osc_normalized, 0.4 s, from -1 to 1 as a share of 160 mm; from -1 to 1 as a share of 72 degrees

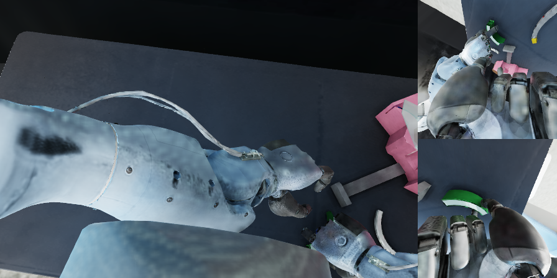R 229 -252 30, 6 -12 -99, -88 -47 0, 16, tips -50 -81 195, -47 -103 195, -27 -76 98, -7 -80 92, 11 -87 83. L 305 -192 187, -22 -42 -88, 88 -48 0, 28, tips -48 78 197, -47 114 197, -22 76 100, -3 78 94, 16 85 83. Camera 201 -15 773, 33 2 -94, 5 -100 0

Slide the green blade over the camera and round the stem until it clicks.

[0.007, 0.000, 0.148, 0.000, 0.000, 0.000, 1.00, 0.000, 0.000, 0.000, 0.000, 0.000, 0.000, 0.000, 0.000, 0.000, 0.000, 0.000, 0.000, 0.000, 0.000, 0.000, 0.000, 0.000, 0.000, 0.000, 0.000, 0.000, 0.39, 0.000, 0.000, 0.000, 0.000, 0.000, 0.000, 0.000, 0.000, 0.000, 0.000, 0.000, 0.000, 0.000, 0.000, 0.000]
